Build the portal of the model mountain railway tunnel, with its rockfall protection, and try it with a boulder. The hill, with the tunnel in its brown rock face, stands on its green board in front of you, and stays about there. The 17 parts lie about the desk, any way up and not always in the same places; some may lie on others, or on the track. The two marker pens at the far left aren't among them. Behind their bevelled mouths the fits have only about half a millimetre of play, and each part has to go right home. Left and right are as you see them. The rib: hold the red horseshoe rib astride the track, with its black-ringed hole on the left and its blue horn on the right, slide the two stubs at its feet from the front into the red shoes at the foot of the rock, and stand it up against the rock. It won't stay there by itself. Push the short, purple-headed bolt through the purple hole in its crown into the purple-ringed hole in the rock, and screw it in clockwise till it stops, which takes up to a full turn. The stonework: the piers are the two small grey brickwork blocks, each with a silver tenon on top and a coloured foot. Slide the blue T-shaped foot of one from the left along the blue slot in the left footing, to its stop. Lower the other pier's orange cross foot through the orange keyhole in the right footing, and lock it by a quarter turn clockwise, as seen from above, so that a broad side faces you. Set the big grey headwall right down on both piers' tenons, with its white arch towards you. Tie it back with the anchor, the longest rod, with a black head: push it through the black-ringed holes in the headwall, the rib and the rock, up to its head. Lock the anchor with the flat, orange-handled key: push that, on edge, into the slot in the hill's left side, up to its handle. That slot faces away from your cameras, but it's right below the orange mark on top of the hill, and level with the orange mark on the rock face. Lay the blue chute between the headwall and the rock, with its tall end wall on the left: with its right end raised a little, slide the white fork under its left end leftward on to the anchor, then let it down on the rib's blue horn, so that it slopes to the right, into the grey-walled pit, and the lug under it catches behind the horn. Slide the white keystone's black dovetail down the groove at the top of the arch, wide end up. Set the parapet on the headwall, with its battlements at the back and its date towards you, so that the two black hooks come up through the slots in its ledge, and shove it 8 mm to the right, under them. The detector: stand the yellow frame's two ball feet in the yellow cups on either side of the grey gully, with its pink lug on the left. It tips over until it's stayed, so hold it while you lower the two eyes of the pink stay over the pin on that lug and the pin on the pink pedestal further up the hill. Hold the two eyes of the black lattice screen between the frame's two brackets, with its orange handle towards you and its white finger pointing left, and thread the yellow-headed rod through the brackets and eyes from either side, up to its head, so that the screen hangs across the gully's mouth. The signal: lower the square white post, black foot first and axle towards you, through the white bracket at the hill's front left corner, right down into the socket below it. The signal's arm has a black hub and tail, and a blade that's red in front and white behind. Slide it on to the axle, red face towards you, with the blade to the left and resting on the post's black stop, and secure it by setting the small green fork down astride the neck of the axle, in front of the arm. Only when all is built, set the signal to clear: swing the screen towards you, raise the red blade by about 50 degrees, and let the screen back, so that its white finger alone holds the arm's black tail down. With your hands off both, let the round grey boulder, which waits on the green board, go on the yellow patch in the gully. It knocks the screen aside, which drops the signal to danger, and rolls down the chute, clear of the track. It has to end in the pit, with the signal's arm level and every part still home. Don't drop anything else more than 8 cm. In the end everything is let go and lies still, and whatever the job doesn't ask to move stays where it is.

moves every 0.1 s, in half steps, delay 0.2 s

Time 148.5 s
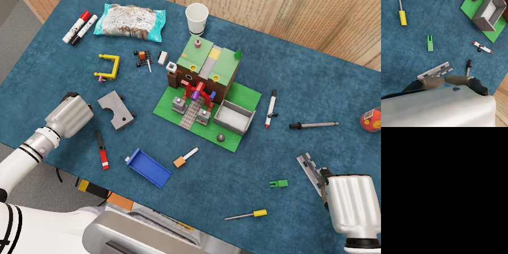C572 R574644263495593537487463592000e589574215 L412678321460577551579500562013e375591274

L490514496500498500492
L491512495
L493512494500498500492
L491512495
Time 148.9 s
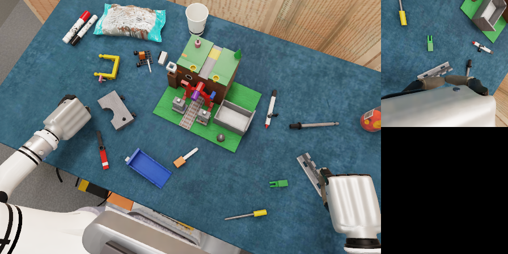C572 R574644263495593537487463592000e589574215 L410680320460577550578500563013e375593272

L493512494499496498492
L497506497
hold
hold
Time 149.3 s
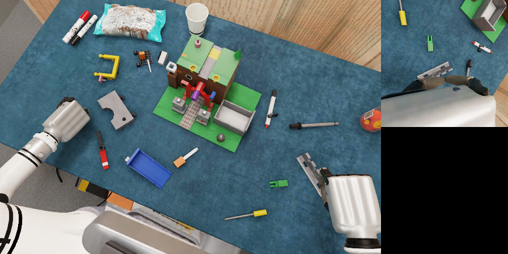C572 R574644263495593537487463592000e589574215 L409682319459577549577500564013e375595271

hold
L500512500
L500520500
L500520500
L500512500
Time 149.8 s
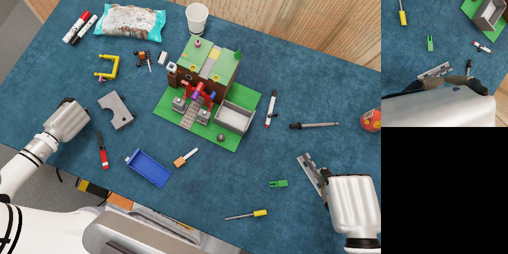C572 R574644263495593537487463592000e589574215 L408684319459577549577500564013e376596271

L502510499
L501512497
L501516497
L500516500
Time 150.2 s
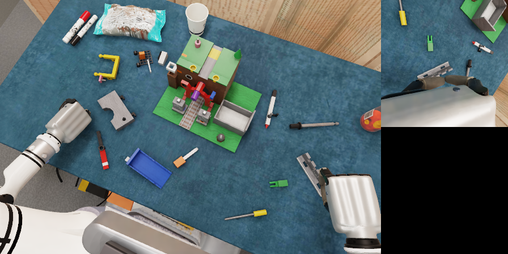C572 R574644263495593537487463592000e589574215 L408686319459577549576499564013e377598270

L502512499
L502506499
hold
hold
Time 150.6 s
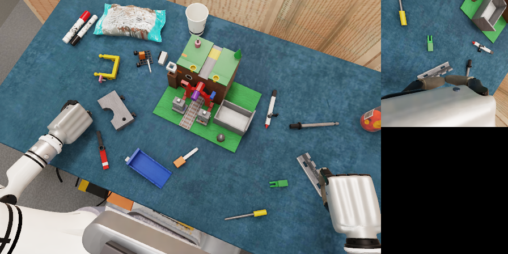C572 R574644263495593537487463592000e589574215 L408688319459577549577500564013e378600269

hold
L499502498500500500519
L499500498500500500519
L500500500500502500512
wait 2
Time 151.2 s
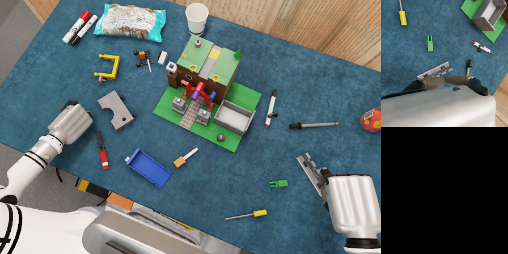C572 R574644263495593537487463592000e589574215 L409689319459577549577499564019e378600269

hold
L509482490
L517464478
L526448473498502501500
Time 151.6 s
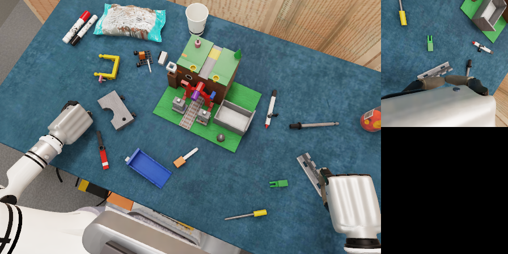C572 R574644263495593537487463592000e589574215 L409687319459577550577500564019e377598270

L527440472497504503500
L538418487488518509500
L550402502480532514500
L543414517483544511500
